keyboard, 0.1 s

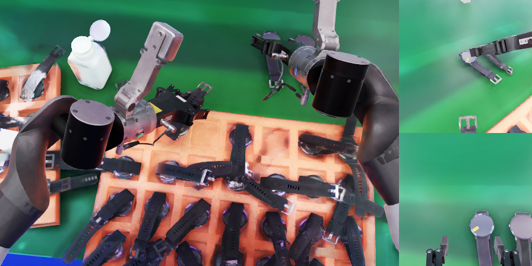R 150 680 449, -18 67 72, 97 24 2, 63. L -10 691 330, 56 64 52, 76 -14 -64, 20. Camera 769, 0 93 36, 100 0 0

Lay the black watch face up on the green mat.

R> a3 r8 s6 e1 j4 L> d3 r7 w5 k3 q1 l3 x20
